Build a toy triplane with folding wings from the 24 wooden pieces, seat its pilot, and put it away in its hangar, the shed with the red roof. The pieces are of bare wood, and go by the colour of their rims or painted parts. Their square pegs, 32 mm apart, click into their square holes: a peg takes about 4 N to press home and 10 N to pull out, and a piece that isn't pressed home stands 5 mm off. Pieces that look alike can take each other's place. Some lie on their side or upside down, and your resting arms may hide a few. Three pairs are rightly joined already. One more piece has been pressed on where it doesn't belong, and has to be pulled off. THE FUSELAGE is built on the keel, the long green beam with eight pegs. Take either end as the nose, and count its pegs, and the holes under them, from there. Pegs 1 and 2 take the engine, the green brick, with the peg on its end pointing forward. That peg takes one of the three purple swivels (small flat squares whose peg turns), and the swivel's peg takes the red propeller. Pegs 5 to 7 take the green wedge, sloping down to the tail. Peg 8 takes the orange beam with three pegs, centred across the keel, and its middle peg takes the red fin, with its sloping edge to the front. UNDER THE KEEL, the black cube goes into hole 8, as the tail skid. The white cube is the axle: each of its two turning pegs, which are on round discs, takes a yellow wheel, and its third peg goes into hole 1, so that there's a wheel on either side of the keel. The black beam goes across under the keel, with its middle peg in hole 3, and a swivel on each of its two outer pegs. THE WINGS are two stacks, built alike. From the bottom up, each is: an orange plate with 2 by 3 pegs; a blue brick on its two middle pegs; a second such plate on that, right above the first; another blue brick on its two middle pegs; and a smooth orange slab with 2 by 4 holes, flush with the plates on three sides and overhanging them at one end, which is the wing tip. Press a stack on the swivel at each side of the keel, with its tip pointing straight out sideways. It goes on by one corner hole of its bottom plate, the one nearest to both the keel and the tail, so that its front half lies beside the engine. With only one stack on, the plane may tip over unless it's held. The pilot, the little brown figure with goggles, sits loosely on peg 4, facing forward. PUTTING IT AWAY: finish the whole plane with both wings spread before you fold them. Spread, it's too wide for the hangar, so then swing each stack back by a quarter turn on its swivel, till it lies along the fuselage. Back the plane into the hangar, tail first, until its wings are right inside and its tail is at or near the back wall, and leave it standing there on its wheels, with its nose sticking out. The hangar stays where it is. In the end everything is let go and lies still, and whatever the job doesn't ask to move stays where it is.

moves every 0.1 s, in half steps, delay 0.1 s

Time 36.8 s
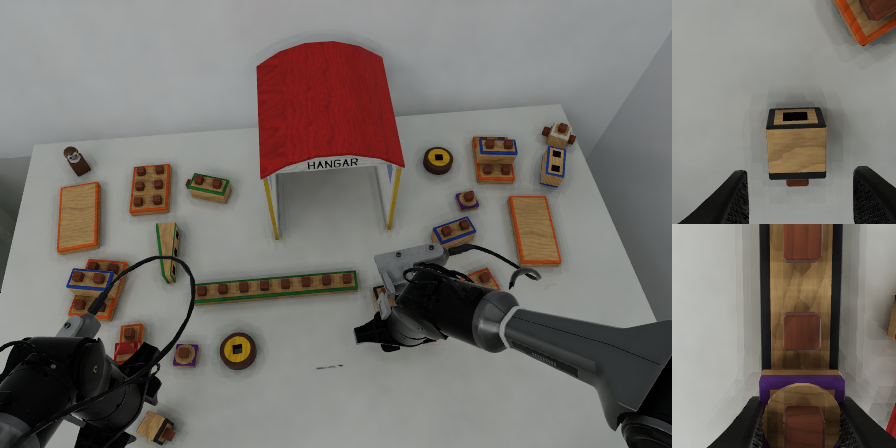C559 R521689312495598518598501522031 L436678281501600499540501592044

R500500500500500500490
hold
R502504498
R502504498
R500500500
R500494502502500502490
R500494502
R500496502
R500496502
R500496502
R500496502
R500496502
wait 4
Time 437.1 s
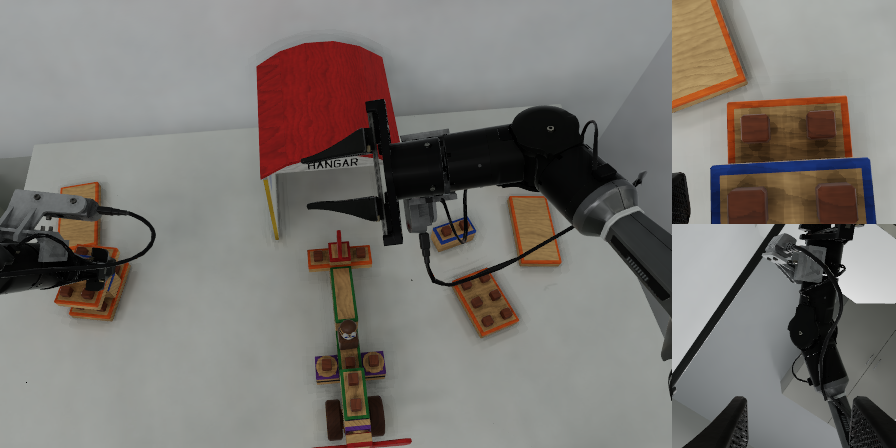C559 R491614327402520500511556418044 L406671333506588547599500488092

L455456564510482503500
L460472560508482503500
L463494564506482501500
L464506571504480498500
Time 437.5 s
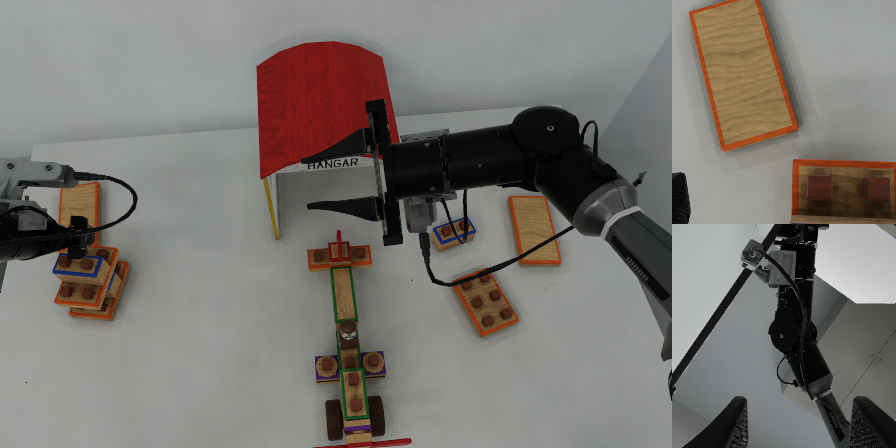C559 R491614327402520500511556418044 L399666342500586551600502496092

L467508569506482501500
L467518569506480501500
L469526565504480500500
L471526561504480498500
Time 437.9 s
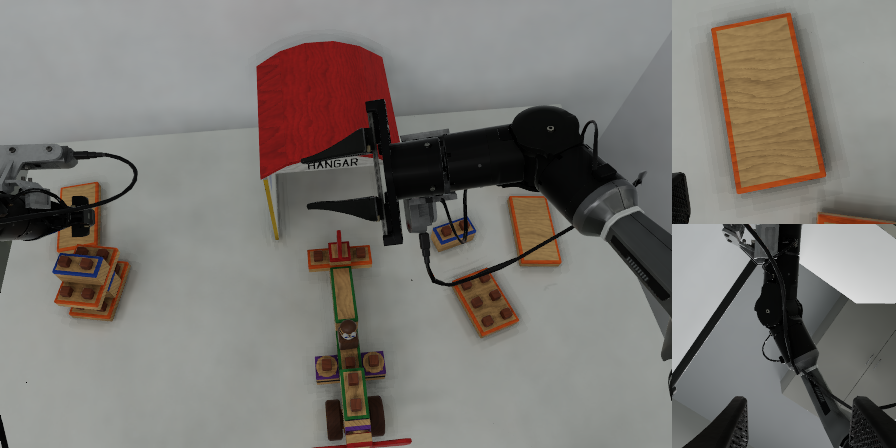C559 R491614327402520500511556418044 L395672352497587550600500506092

L479508542506486501500
L483504532506490503500
L485500531506490503500
L485500531506492503500
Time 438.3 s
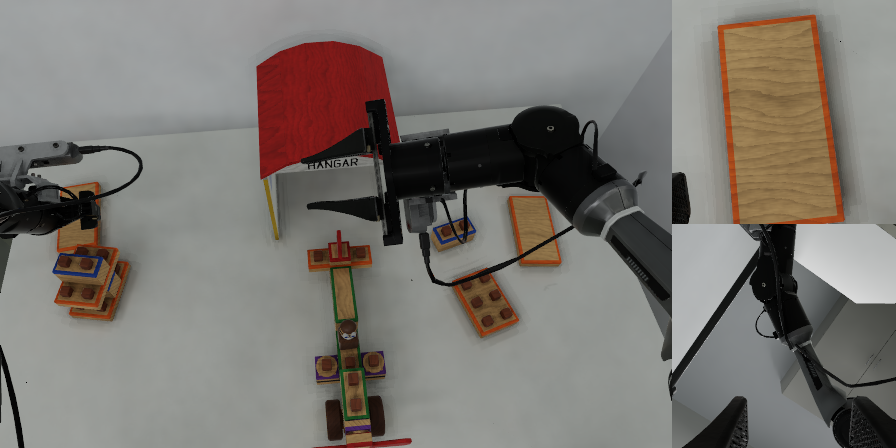C559 R491614327402520500511556418044 L393679356495588547599498513092

L487498527508492503500
L487492525508494505500
L487488525508494505500
L487484525508494505500
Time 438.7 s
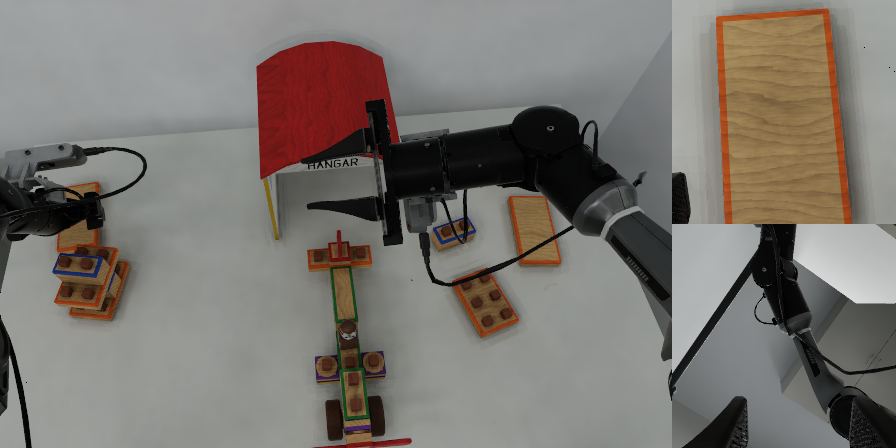C559 R491614327402520500511556418044 L393684358495589545599498516092

L488484523508494505500
L488484523508494505500
L488480523510496505500
L488474519510498505500
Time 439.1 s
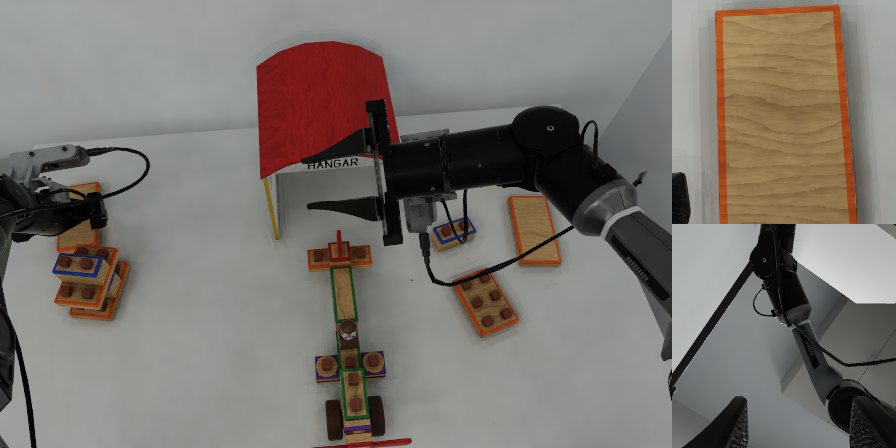C559 R491614327402520500511556418044 L393687360494590544598497519092

L488468517510498505500
L488466517510498505500
L488464517510498505500
L490466515510498505500
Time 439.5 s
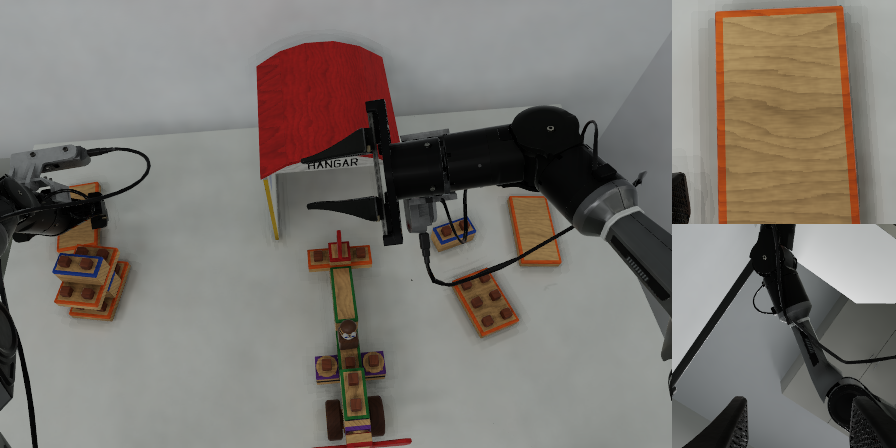C559 R491614327402520500511556418044 L392688360494589544598497519092

L491472511508500505500
L493476509506500505500
L495480508506500503500
L498484504
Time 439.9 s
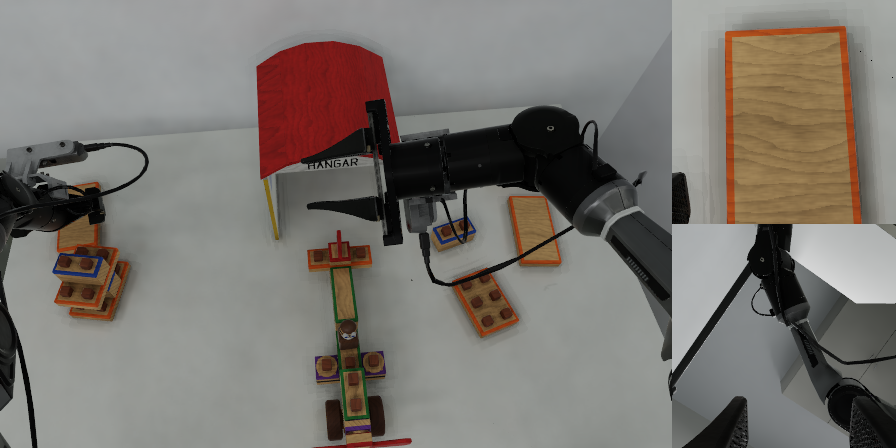C559 R491614327402520500511556418044 L391686361492588546598498519092

L500492502
hold
hold
hold
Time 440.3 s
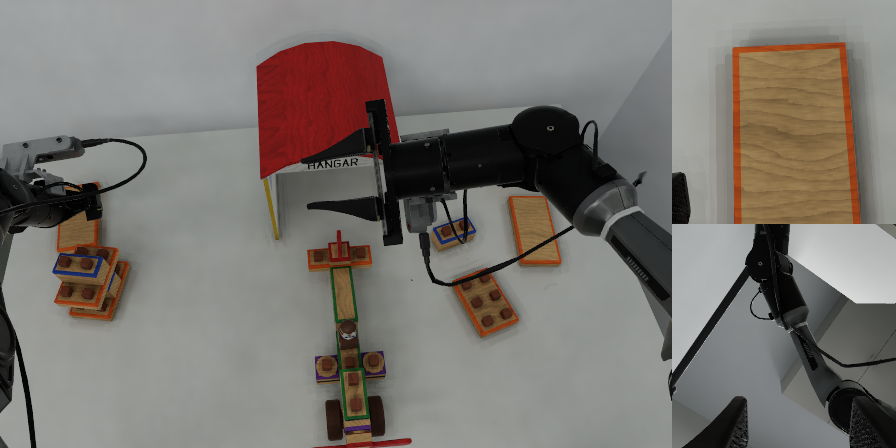C559 R491614327402520500511556418044 L391684362491587548598499520092

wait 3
L500504498
L500504498
hold
L495518508
L492530517500500502500
L492532519
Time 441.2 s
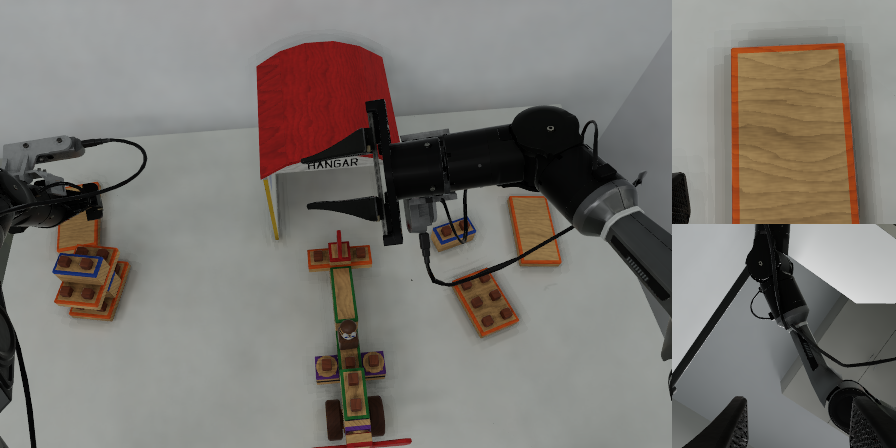C559 R491614327402520500511556418044 L391684363492587548598499520092

L492532519
L494528519
L496522520
L496520518
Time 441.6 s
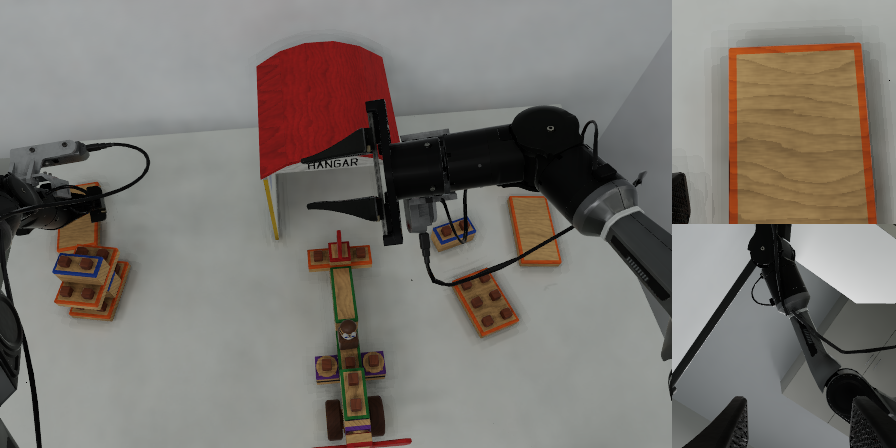C559 R491614327402520500511556418044 L390690365491587548598499520092

L498518516
L501512514
L501510514
L501512514
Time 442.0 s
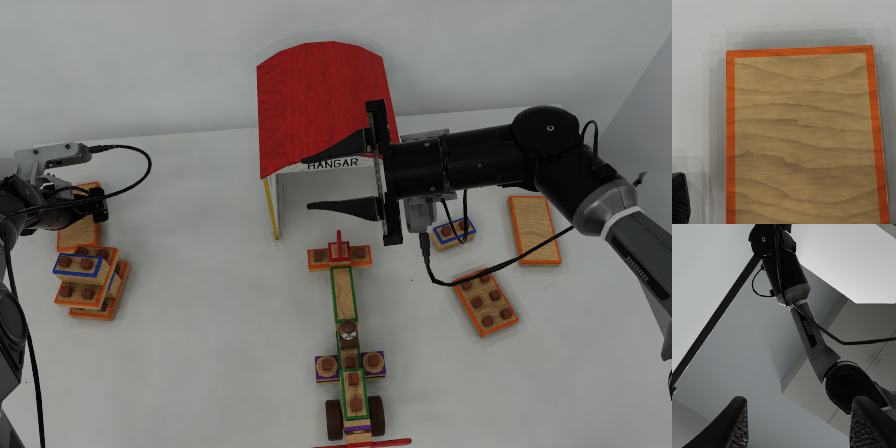C559 R491614327402520500511556418044 L389692366491588548598499520092

L501512514
L501508510
L501504508
L501500508
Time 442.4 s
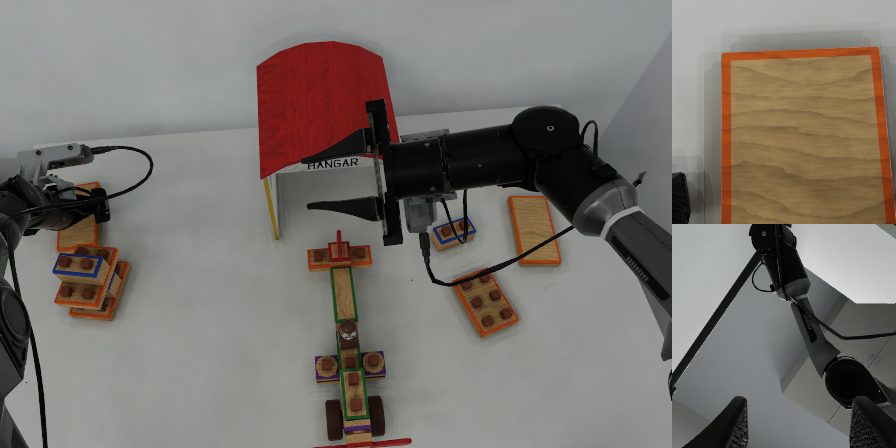C559 R491614327402520500511556418044 L389694367491588547598499520092

L501500508
L501500508
L502500504
hold
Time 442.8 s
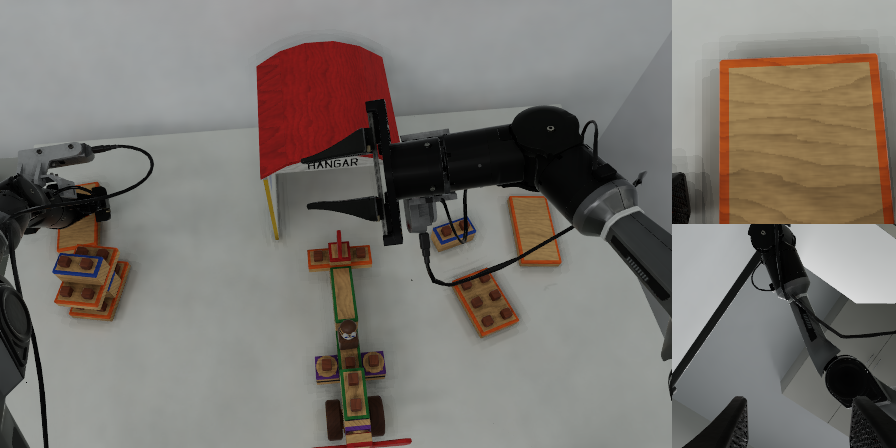C559 R491614327402520500511557418044 L389694368491587548598499520092

hold
L500500500500500500460
L500500500500500500460
L500500500500500500460
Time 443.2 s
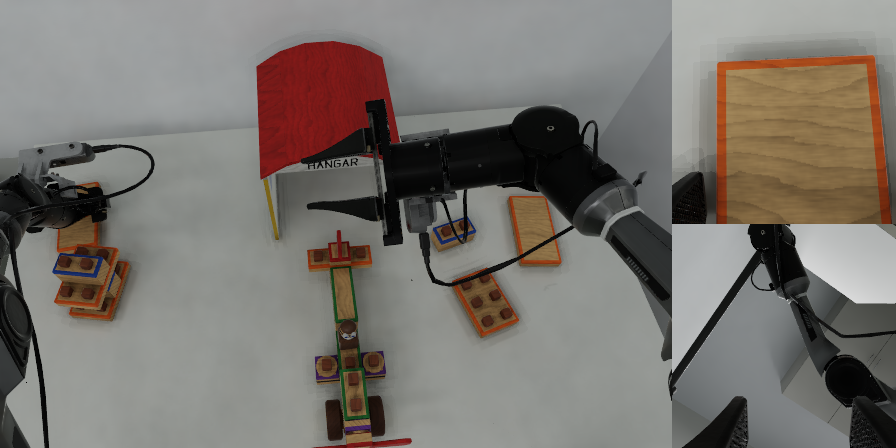C559 R491614327402520500511557418044 L389694368491587548598499520071

L500500500500500500460
L500500500500500500460
L500500500500500500460
hold
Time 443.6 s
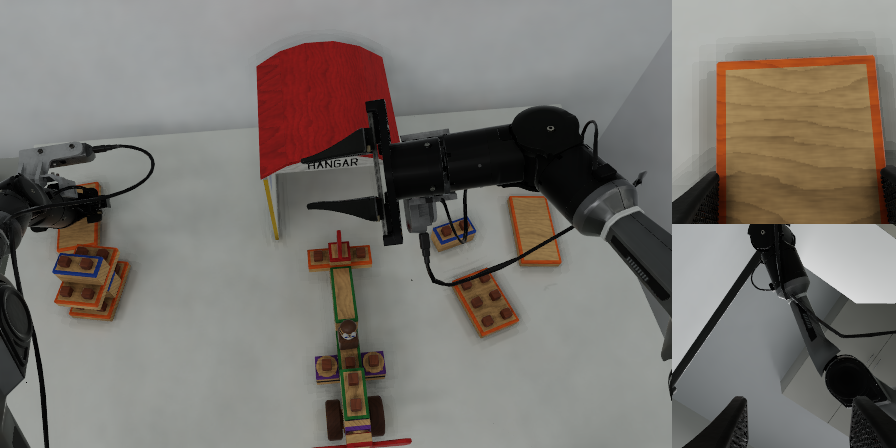C559 R491614327402520500511557418044 L389694368491587548598499520063

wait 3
L498468498
L499436494502502502490
L495402487506504505490
L492374483512506505490
L489364467513508507490
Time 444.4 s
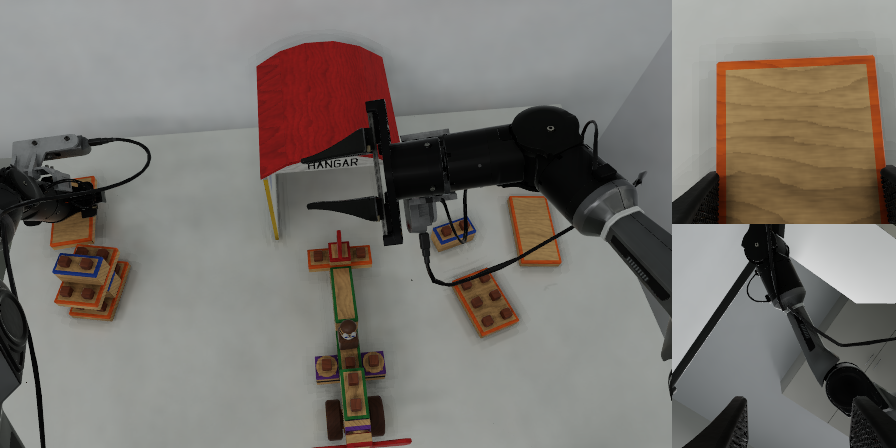C559 R491614327402520500511557418044 L390686368491587549598500517063

L491368451513512507490
L495384433511514507490
L502392422509514507490
L513422417506514505490
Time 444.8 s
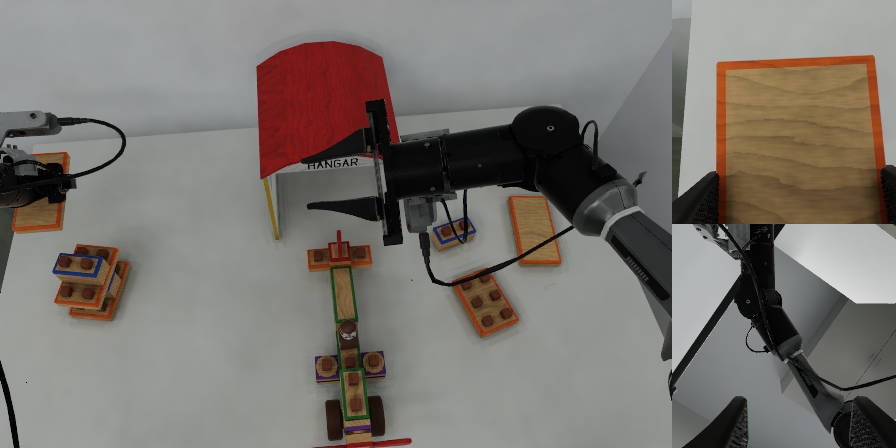C559 R491614327402520500511557418044 L388664361490582557599505510063

L517446415502514502490
L520468422498512500490
L526492420494512497490
L529506419492510495490
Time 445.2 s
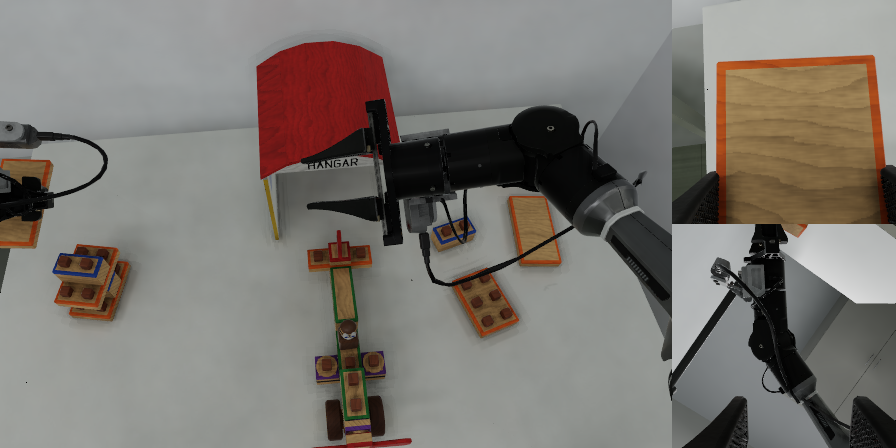C559 R491614327402520500511557418044 L390653348492580559600509502063

L533518419491510493490
L534530421489510491490
L536538423489510489490
L538544428487508487490
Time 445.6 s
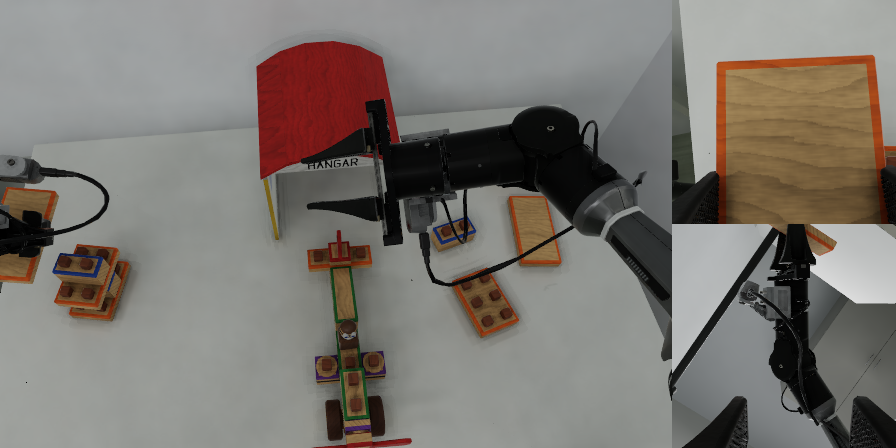C559 R491614327402520500511557418044 L395653335496582557599509495063

L528538449489506489490
L524538458489502487490
L524538462489502487490
L526542463490502485490
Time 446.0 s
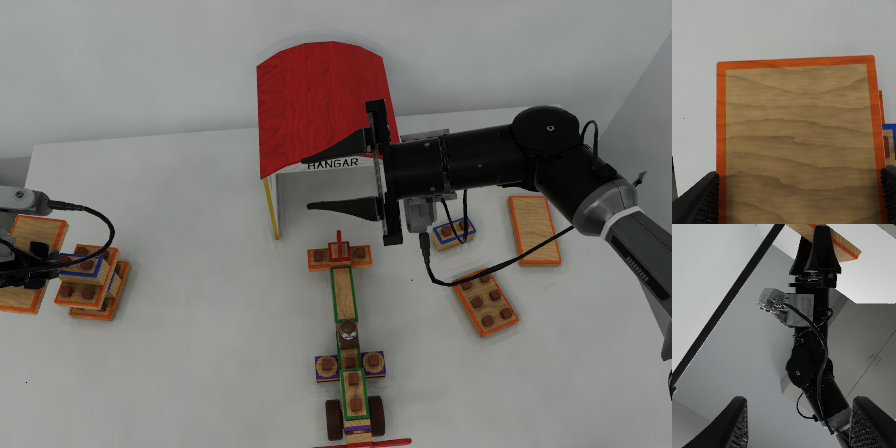C559 R491614327402520500511557418044 L399656327499584554599508491063

L526540466489502487490
L523536472491500487490
L519534476491500487490
L516532480491500487490
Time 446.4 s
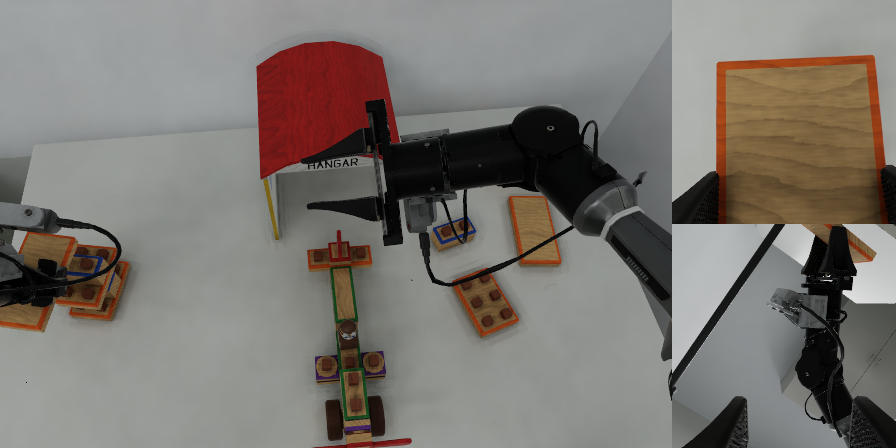C559 R491614327402520500511557418044 L401659322501586552599506489063

L516532480491500487490
L518532480491500487490
L518532478492500485490
L516530484491498487490
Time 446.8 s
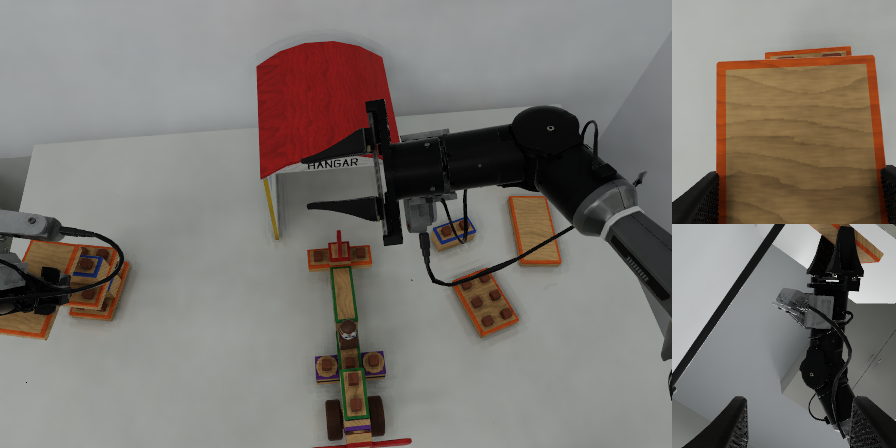C559 R491614327402520500511557418044 L402660320502586551599505488063

L515526488491498487490
L513524489493498487490
L513524489493498487490
L513526489493498487490
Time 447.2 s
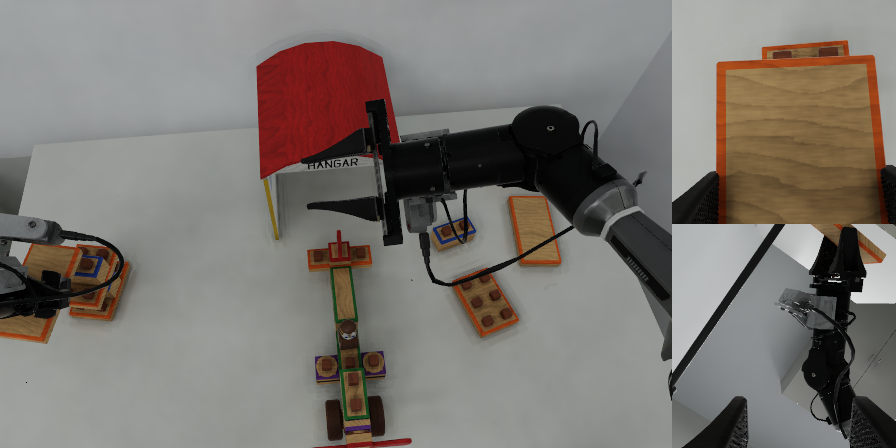C559 R491614327402520500511557418044 L403660320502586551599505487063

L513526491491498487490
L511522493493498489490
L507518495495498491490
L504514496497498494490
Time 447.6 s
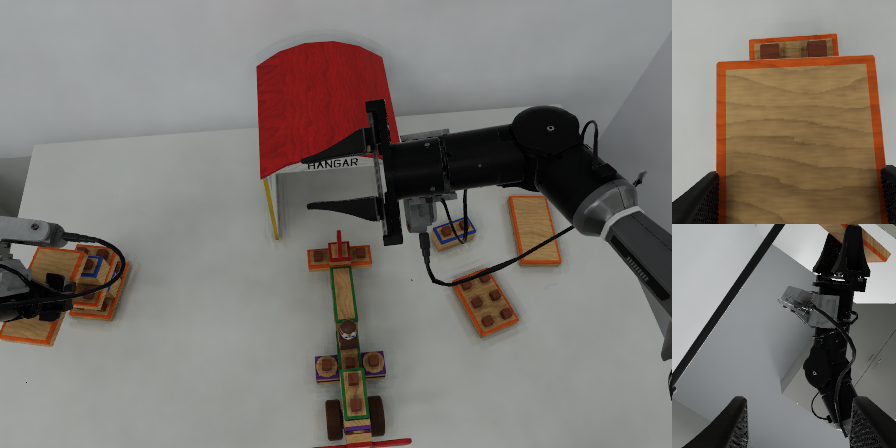C559 R491614327402520500511557418044 L404662319505587549599501488063

L502508498
L502504500
hold
hold
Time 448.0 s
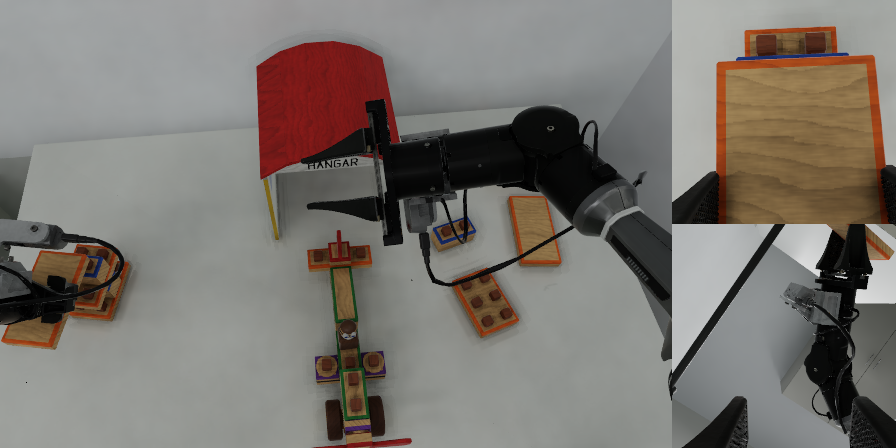C559 R491614327402520500511557418044 L404663318506587548599499489063

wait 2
L502500522
L502500540
L503498545
L503494545
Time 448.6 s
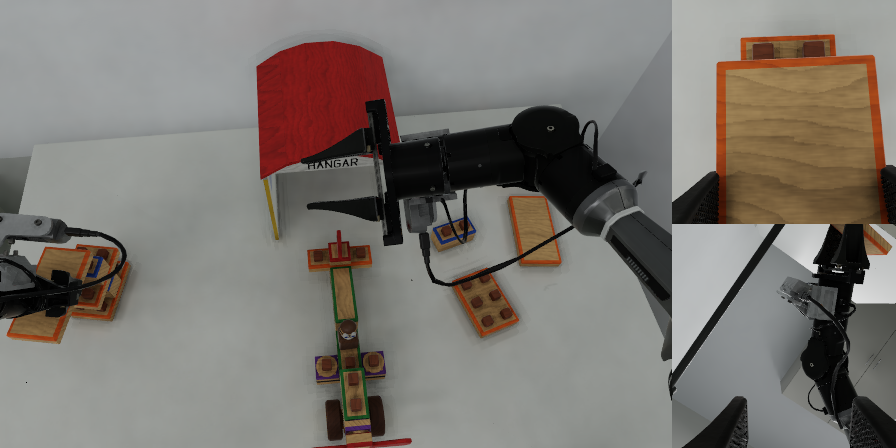C559 R491614327402520500511557418044 L405664321508588547599497489063

L502494540
L500492538
L499492532504500504490
L499490530503500506490
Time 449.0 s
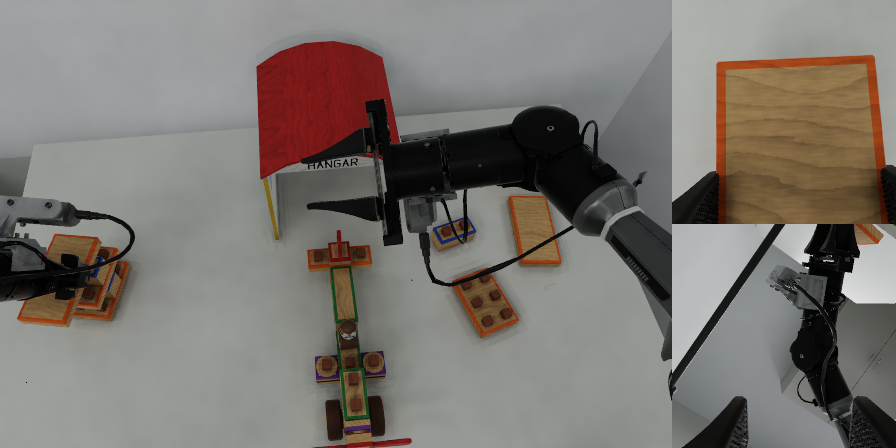C559 R491614327402520500511557418044 L406665327509588546599496489063

L499488526505500507490
L496494520505500507490
L494500515506500505490
L495502512506500505490
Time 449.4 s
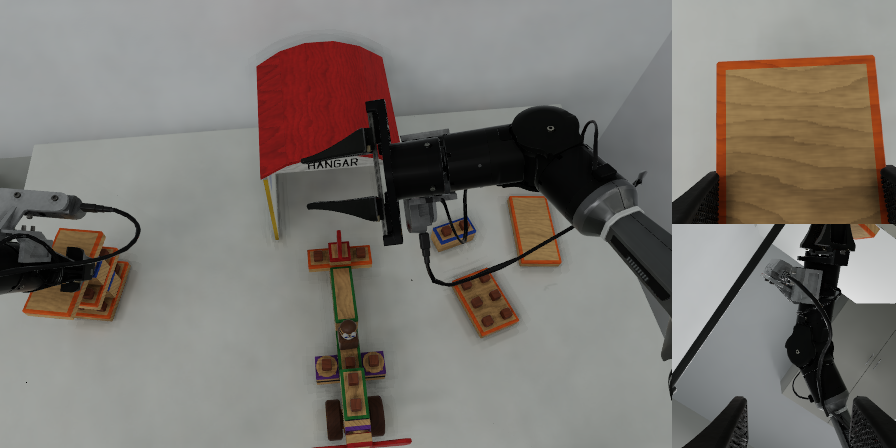C559 R491614327402520500511557418044 L406666329508588546599497489063

L495496510506500505490
L497492508506500505490
L497492506504500504490
L497492506
